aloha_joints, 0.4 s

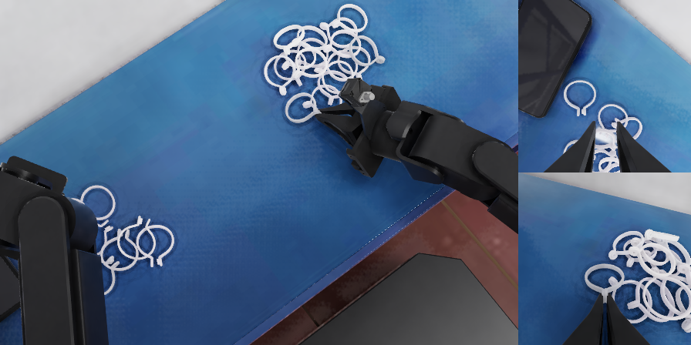R joints 4 7 12 -89 -4 13 25, 525 -111 24, 78 34 -53, 41 -91 1, 3. L joints 36 -24 -41 75 47 61 -72, 624 261 78, 24 4 -97, 54 -84 9, 21. Torso joints 40. Base. Camera 328 143 885, 21 -15 -97, -59 -80 0
[0.628, -0.418, -0.712, 1.315, 0.814, 1.063, -1.252, 0.21, 0.068, 0.120, 0.201, -1.552, -0.071, 0.220, 0.440, 0.03, 0.040, 0.000, 0.000, 0.000]

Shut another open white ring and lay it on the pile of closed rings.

[0.656, -0.384, -0.710, 1.180, 0.811, 1.063, -1.201, 0.20, 0.065, 0.120, 0.198, -1.550, -0.071, 0.220, 0.439, 0.00, 0.040, 0.000, 0.000, 0.000]
